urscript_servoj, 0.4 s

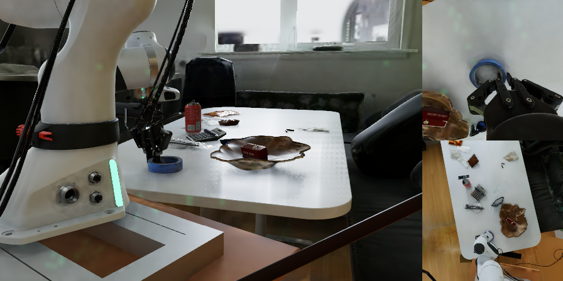R joints 30 23 -2 -147 -33 177 56, 372 242 21, 9 1 -100, -10 100 0, 23. Camera -341 -537 301, 76 61 -21, 63 -78 0
servoj([0.5240, 0.4093, -0.0288, -2.5611, -0.5705, 3.0875, 0.9724])
rq_move(189)

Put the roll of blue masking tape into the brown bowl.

servoj([0.4353, 0.3367, 0.0622, -2.5855, -0.5277, 3.0312, 0.9199])
rq_move(255)
